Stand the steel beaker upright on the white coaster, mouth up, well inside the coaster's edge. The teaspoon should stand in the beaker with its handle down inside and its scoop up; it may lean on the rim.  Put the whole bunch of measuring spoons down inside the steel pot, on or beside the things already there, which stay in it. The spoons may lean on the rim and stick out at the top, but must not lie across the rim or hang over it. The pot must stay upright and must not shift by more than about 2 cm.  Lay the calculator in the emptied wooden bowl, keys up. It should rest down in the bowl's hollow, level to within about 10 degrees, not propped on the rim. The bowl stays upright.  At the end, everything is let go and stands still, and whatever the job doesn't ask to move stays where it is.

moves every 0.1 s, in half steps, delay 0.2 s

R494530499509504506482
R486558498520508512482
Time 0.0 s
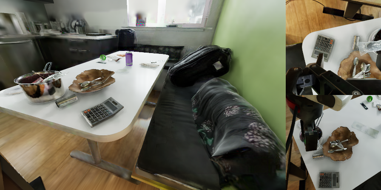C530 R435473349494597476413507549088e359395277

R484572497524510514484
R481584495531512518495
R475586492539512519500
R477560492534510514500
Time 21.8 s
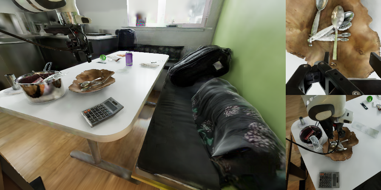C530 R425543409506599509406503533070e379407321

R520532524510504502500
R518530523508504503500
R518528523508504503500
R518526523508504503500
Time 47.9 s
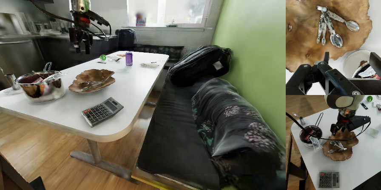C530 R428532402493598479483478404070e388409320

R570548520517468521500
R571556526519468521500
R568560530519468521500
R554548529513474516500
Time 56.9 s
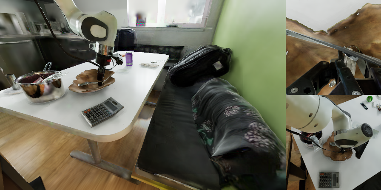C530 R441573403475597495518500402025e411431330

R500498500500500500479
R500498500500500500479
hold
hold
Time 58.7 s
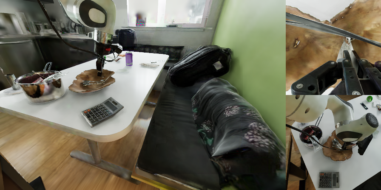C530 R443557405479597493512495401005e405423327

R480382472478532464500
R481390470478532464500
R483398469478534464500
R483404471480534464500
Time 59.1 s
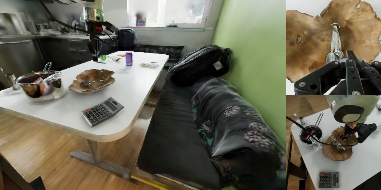C530 R440537404494598483495483402000e394413323

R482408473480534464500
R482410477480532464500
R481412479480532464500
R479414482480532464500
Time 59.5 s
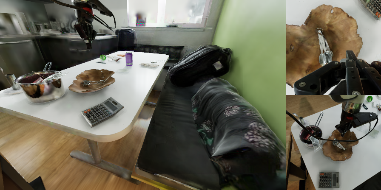C530 R437521399508595471474474407000e385408319

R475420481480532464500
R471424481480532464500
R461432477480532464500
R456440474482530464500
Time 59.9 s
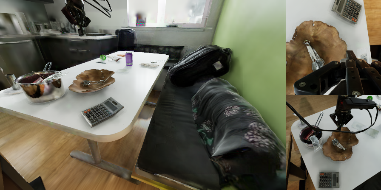C530 R433507395520588457454470417000e380405318

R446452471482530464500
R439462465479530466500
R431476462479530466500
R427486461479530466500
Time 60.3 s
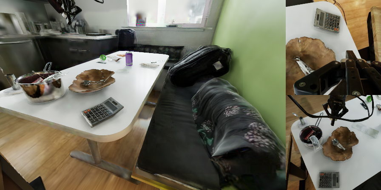C530 R425496389527578443435471430000e376405318

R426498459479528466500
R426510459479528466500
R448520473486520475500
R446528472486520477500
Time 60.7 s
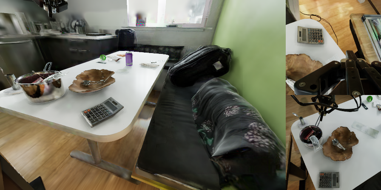C530 R413491380529566430419478445000e373405319

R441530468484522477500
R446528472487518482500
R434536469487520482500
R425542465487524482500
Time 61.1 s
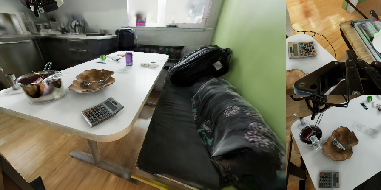C530 R406491374530555422411487456000e371406322

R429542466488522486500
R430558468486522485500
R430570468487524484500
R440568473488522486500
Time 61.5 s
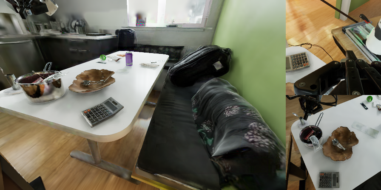C530 R397494369528546416406495466000e369408324

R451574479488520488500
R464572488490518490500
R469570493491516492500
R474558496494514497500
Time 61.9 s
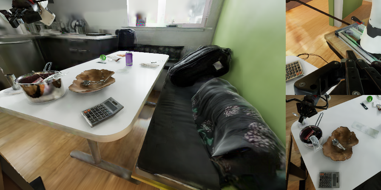C530 R391501364525538411403503474000e369410329

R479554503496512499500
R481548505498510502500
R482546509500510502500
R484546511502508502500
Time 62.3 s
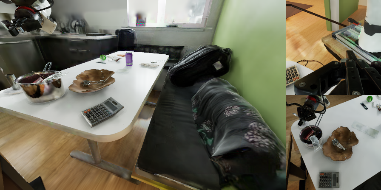C530 R389507362523533408403507478000e370414333

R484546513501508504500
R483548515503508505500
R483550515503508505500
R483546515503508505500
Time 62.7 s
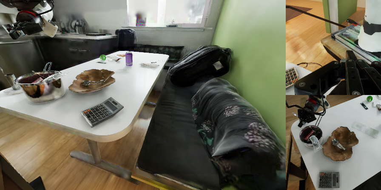C530 R389509361522531408402508480000e370415335

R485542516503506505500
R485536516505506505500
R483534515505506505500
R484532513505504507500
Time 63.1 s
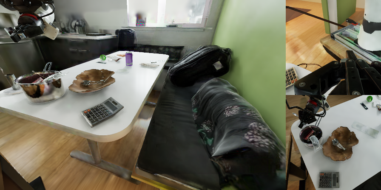C530 R389511361521530407402509480000e371417336

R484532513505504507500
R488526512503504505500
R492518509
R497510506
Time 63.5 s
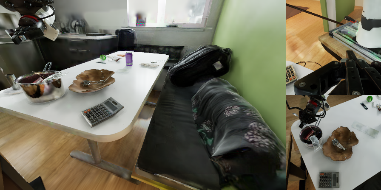C530 R388514363520532407402508482000e371417337

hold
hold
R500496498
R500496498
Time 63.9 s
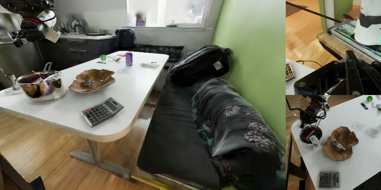C530 R387516364518532407402507483000e371419338

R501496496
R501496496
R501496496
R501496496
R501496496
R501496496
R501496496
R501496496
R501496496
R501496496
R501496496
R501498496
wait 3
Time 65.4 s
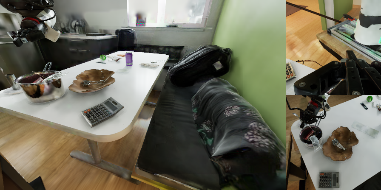C530 R387515363518533407402507483000e371418338

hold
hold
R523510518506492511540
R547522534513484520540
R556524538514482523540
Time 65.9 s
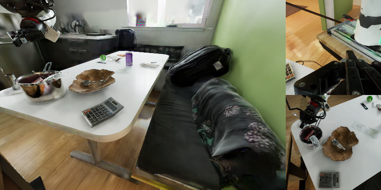C530 R387515363518533407402507483001e371418338

R571526547518476525540
R576530552521472530539
R578532556523468534529
R576530554524466537520
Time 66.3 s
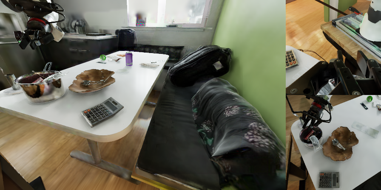C530 R393519368521541411403497476035e372417337

R575530549524464539511
R571528547524462539500
R568528544524462539500
R566526542524462537500
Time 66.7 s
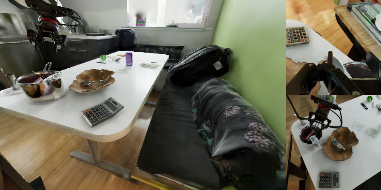C530 R404524376523556421409483461060e375416334

R564526539524462537500
R564526539524462537500
R562526539524462537500
R560526539524462537500
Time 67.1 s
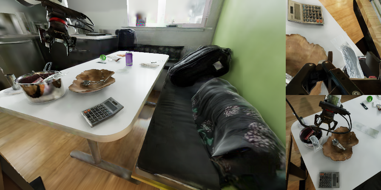C530 R413528382522570433422472445060e378413330

R556528538524464539500
R552528539524464539500
R548530541524466541500
R546530542523466543500
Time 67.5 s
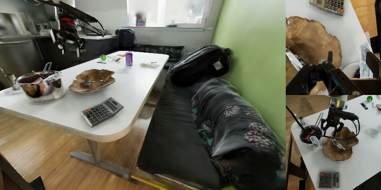C530 R422531388519582446439467428060e382411326

R546532542525466543500
R547534547525466543500
R550538549525466543500
R552544553525466543500
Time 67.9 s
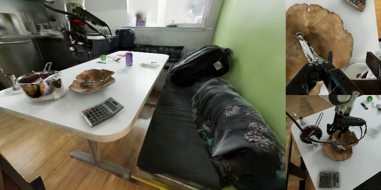C530 R430534393510590458458466416060e387411324

R554550562525468543500
R558556567525468543500
R559560569524468541500
R556560566522472538500
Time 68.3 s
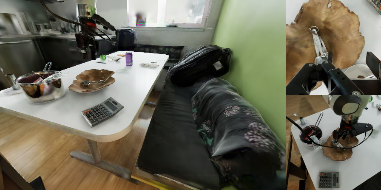C530 R438537397498595470479470407060e393413323

R548558563519476534500
R530546552514484525500
R514546539511486520500
R501544529509488520500
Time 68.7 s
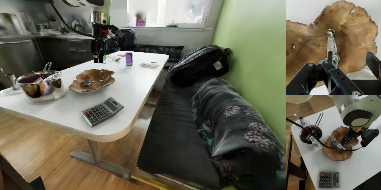C530 R446543403486597478495478403060e402420326

R496542522507488517500
R499540518507490517500
R501538516508492515500
R503538517508492515500
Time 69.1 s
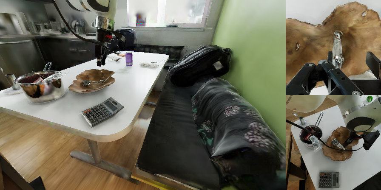C530 R446547405481596481502481402060e406424327

R503536519508494514500
R501538518508494514500
R501532518508494512500
R501526518507496509500
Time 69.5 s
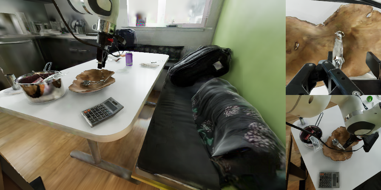C530 R446550405477596482506483402060e408426327

R503522519505498507500
R503518519505498507500
R503518519505498507500
R503518517505500507500
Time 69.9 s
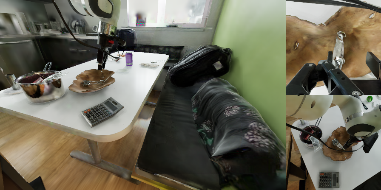C530 R446551405476595482508484402060e409427327

R504518513503500505500
R503514509
R501508506
R499500504
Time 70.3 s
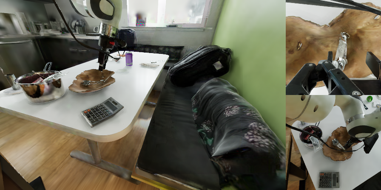C530 R446553407474595484508485401060e410429328

R500496502
R498494500
R499496496
R499498496
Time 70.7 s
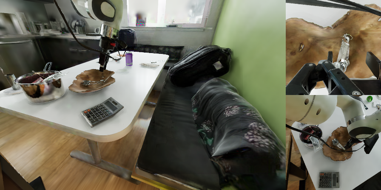C530 R446554408473595484509486401060e411430328

R499498494
R499498494
R499498494
R499498494
R499498494
R499498494
R499498494
R499498494
R499496496
R501496496
R500496498
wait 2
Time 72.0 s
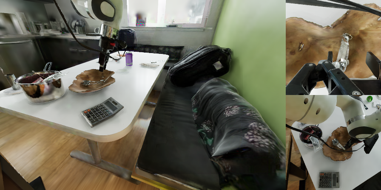C530 R446554407473595484509486401060e411430328

hold
hold
hold
R490530496500502500484
R481554493500504500484
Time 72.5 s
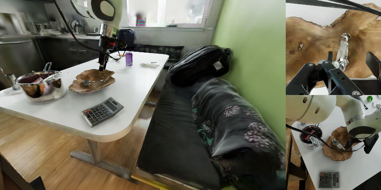C530 R446553407474595484509486401060e411429328

R483556495500504500487
R480564497
R484564501500506500500
R487562504
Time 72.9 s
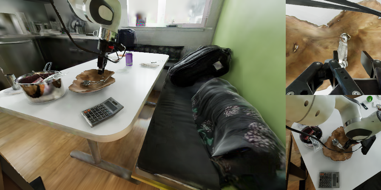C530 R444558405473595484508485401044e411430328

R489554506
R492548509
R494542511
R496538511
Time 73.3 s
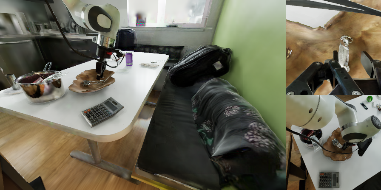C530 R442565403472595484507485401044e412431329

R496536511
R496536510
R496536510
R498534510
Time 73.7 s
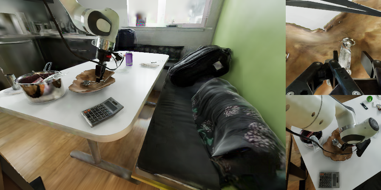C530 R441568403472595484507485401044e412433330

R500528510
R502524511
R502520513
R502518513
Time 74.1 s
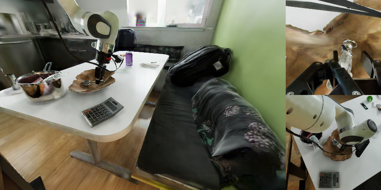C530 R440571403472595484506485401044e413434330

R502516513
R502516513
R502516511
R505512509
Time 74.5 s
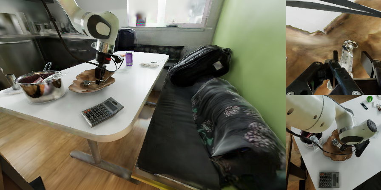C530 R440571403472595484506486401044e413434331

R507506507
R509502506
R508500501
R504498499
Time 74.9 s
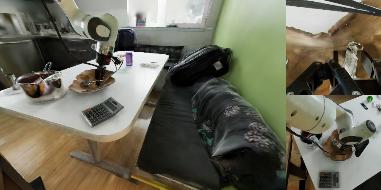C530 R439573404472595485505486401044e413435331

hold
R498498498
R498498498
R496498497
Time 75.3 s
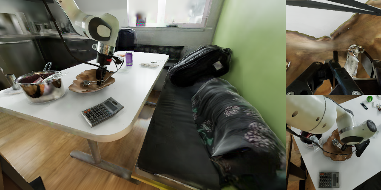C530 R440573405473595485506486401044e413436332

R496498497
R496498497
R496498497
R496498497
R496498497
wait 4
R500498500502500500460
R500498500502500500460
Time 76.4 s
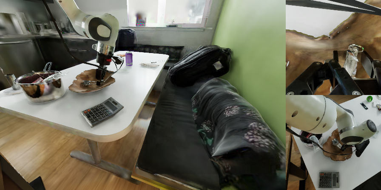C530 R440573404473595484506485401044e413436332

R500498500500500500460
R500500498500500500469
R503500496500500500479
R502500498500500500484
